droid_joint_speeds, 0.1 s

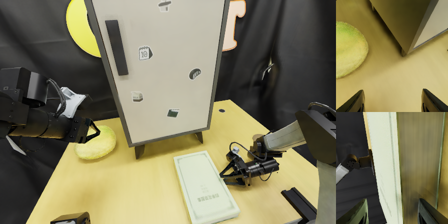R joints 2 120 59 -59 -69 -29, 248 -143 52, -22 92 -32, 4 -32 -95, 50. L joints 13 51 74 -73 14 16, 212 319 303, 67 -9 -74, -14 -99 0, 56. Camera -77 15 581, 82 13 -56, 13 -99 -5

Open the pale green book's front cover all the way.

[0.03, -0.17, 0.00, -0.05, -0.02, 0.12, 0.49, 0.00, 0.00, 0.00, 0.00, 0.00, 0.00, 0.43]
